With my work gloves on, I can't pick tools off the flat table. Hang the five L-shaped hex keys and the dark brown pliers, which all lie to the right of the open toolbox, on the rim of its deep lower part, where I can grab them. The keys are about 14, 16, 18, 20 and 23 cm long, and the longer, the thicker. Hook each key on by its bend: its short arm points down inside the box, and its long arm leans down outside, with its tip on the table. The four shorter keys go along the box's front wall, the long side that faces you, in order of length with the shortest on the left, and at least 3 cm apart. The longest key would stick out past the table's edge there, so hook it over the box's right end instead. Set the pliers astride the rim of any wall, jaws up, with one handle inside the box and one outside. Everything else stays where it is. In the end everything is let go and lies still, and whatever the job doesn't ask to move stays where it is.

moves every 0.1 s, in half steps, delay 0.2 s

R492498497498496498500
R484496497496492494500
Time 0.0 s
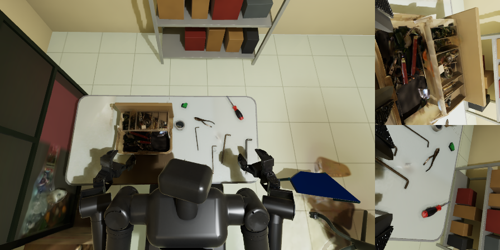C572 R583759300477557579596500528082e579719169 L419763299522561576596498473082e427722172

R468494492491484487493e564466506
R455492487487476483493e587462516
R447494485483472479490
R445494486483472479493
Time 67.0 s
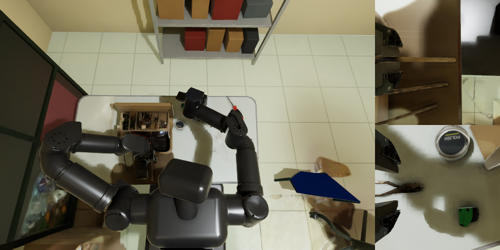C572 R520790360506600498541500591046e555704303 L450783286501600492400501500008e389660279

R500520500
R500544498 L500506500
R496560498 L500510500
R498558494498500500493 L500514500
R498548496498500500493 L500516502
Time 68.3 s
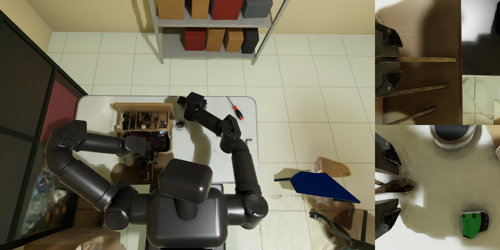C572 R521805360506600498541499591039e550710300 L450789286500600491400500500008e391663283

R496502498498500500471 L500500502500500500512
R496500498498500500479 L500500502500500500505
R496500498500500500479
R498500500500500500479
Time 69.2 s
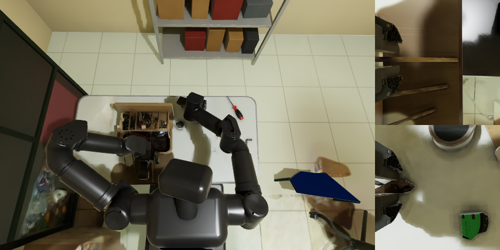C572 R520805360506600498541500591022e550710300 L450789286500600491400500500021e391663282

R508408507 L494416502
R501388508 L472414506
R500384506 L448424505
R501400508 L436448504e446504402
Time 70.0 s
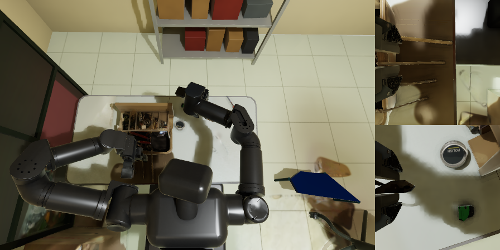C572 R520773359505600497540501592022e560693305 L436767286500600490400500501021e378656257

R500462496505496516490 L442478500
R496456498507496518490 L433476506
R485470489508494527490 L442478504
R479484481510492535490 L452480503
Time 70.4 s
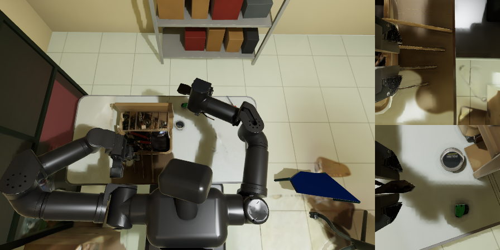C572 R520765359497600500538501593022e568689305 L425763286501600491400501501021e376654248

R478490474510492537490 L474490502
R470490470510490539490e579544463 L490496503
R468488466510490539490e575542457
R472484468512490537490
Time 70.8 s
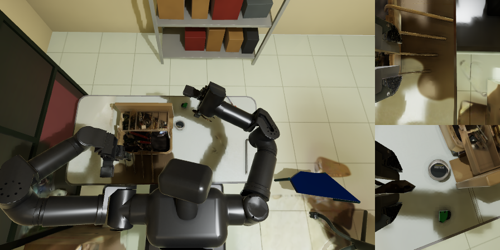C572 R515762354474596505532504595022e583697300 L417760286500600491400500500021e376650243

R465484460510490537490
R463486456510490537490
R459486453510490539490
R459486449510492537490
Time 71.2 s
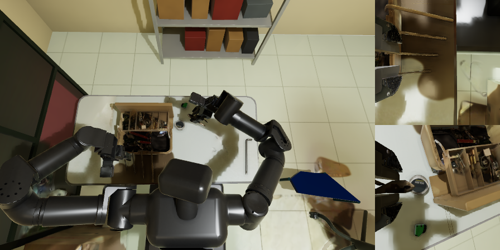C572 R508760347449586508523505597022e596707290 L417760286500600491400500500021e376650243

R459486445508492535492
R458486443508492535500e540530440
R500500500500500500500
R500500500500500500500
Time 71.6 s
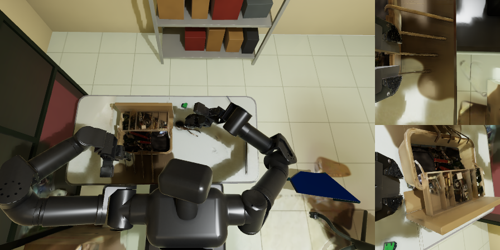C572 R498756336427568509515503599000e604716279 L417760286500600491400500500021e376650243

R488484501505500508500
R497502488
R504500502
R506500504
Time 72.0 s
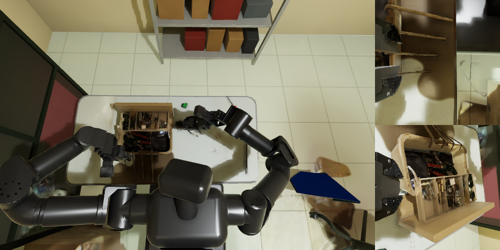C572 R496756334425565508514504599000e606717277 L417760286500600491400500500021e376650243

R506500504
R506494506500502494514
R503486508499504490508
R499488514499506482511
R501498518498508472507
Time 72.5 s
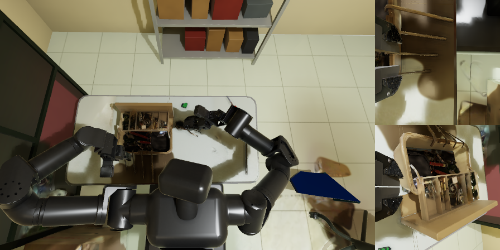C572 R498756335427568509516504599004e605716278 L417760286500600491400500500021e376650243

R501524516496510466512
R501550518496512464509
R501568512494510466512
R503570510494510470509e441484538
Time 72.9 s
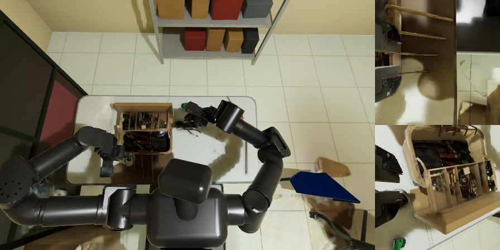C572 R498759338443581512523502597016e595713288 L417760286500600491400500500021e376650243

R505556508495508478506e460482527
R507550510497506478509
R503548508498506476508
R500544504495506480506
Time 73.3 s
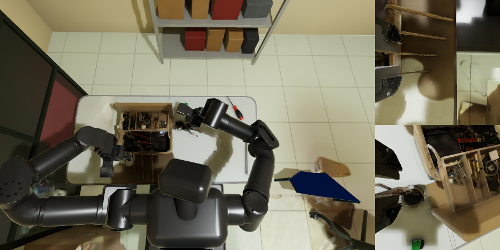C572 R499771340461591512530500595026e584711295 L417760286500600491400500500021e376650243

R504532506497506484500
R508528507499506484508
R506524506499504486507
R506520506499504486505
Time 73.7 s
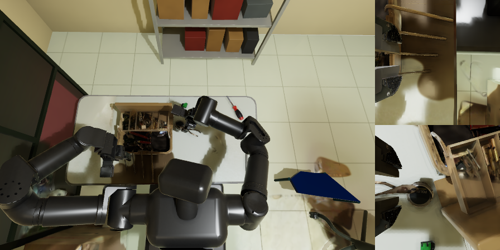C572 R498779340474596512533498594033e575710298 L417760286500600491400500500021e376650243

R506514504499504488500e475478514
R504512504499504490500
R504510506501504492500
R502510502498502494500
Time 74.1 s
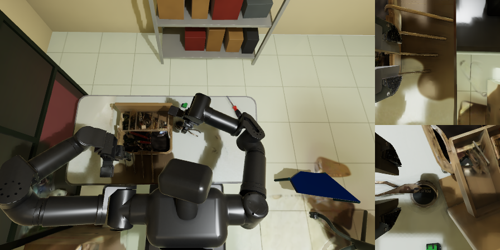C572 R499783341482598511536496593039e570706301 L417760286500600491400500500021e376650243

R504510504499502492508e481478511
R504510504499504490507e473474510
R504504506501502492506
R504502506
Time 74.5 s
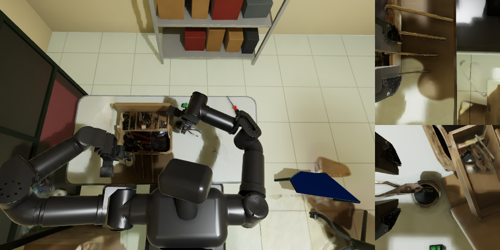C572 R499785341487599510537496593042e566704302 L417760286500600491400500500021e376650243

hold
hold
hold
hold
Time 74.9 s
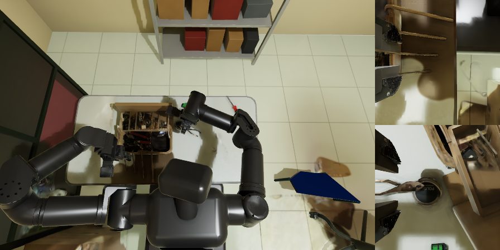C572 R500786341490599510538495593046e564702303 L417760286500600491400500500021e376650243

R498510502
R498520500
R498536500500500500495
R498546498500500500495e496490504
R498544496e496484506
R510524507
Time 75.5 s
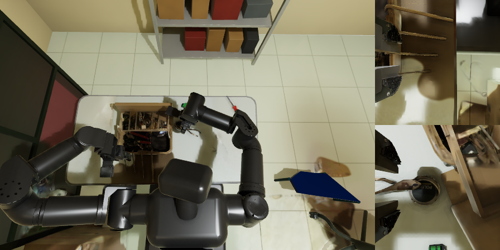C572 R498791342489599510538495593044e564703303 L417760286500600491400500500021e376650243

R506518504
R498520502
R498522500e492490503
R500520498e494488504
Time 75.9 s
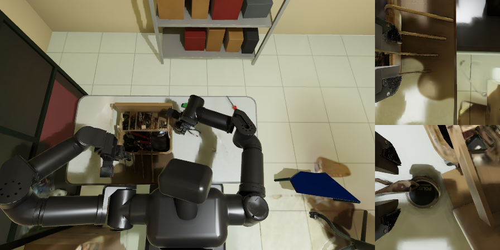C572 R498796342490599511538494592042e563701303 L417760286500600491400500500021e376650243

R506512506
R504506502
R498508500
R498510500
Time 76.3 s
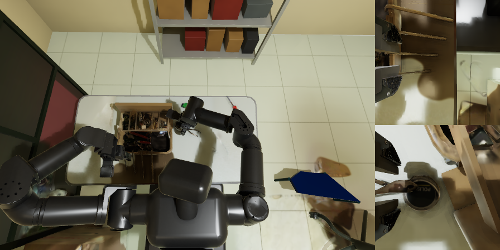C572 R498799342490599511538494592042e562700304 L417760286500600491400500500021e376650243

R500508498
R500508498
R500510500e496492502
R500508498e496490504
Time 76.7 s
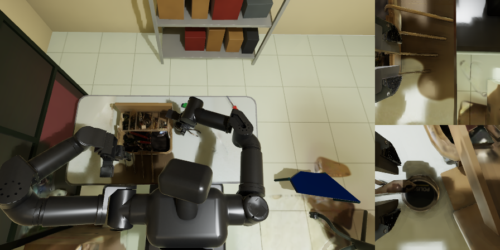C572 R498800342490599511538494592042e561701304 L417760286500600491400500500021e376650243

R504502502
R502500502500498500460
R500502500500498500460
R502500500500500500468
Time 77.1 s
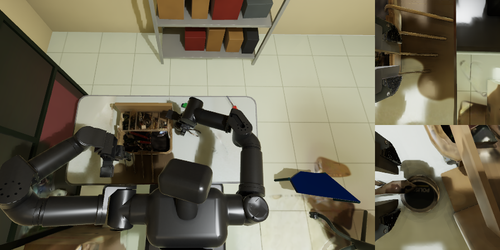C572 R498802342490599510537494593037e561700304 L417760286500600491400500500021e376650243

R500500500500500500478
R500500500500500500478
R500500500500500500478
hold
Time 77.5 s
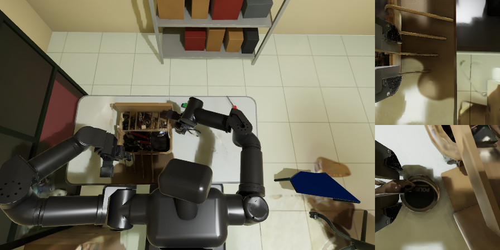C572 R498802342490599510537494593023e561699304 L417760286500600491400500500021e376650243

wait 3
R500486500
R500472500
R500436502
R500408504
R497388508
R497384508e507416509
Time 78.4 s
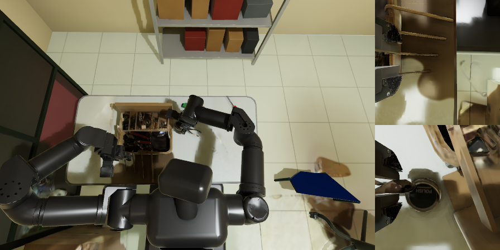C572 R498794341490599509537495593023e562695305 L417760286500600491400500500021e376650243

R496384506504498502490e512406507
R499384510506498502490
R493406491505496514490
R479424479508492525490
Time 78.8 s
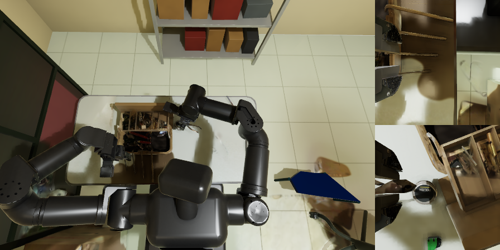C572 R497771341489599509537495593023e566681306 L417760286500600491400500500021e376650243

R470456462508490531490e581482481
R463476454508488537490e586500477
R469488452508486537490
R469492448508486535490
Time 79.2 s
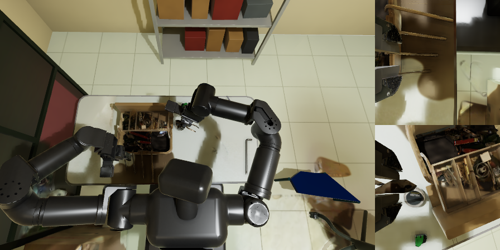C572 R492758336470594514533497594023e578676303 L417760286500600491400500500021e376650243

R464490444506488536490
R464490444506488536490
R465490446506488536490
R463488446506486538490
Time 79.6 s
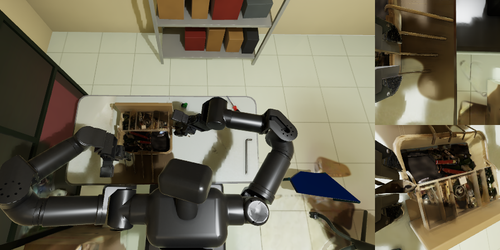C572 R486756327446582516525498597023e594683297 L417760286500600491400500500021e376650243

R467490446506488538490
R468492444506488536490
R468494442504488534490
R468494444504488536490
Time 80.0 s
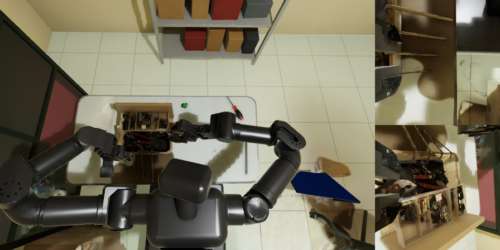C572 R479753318424563515517497599023e605693288 L417760286500600491400500500021e376650243

R469494446506488536490
R471496446504488534490
R471496450502490534490
R479498461502492528490
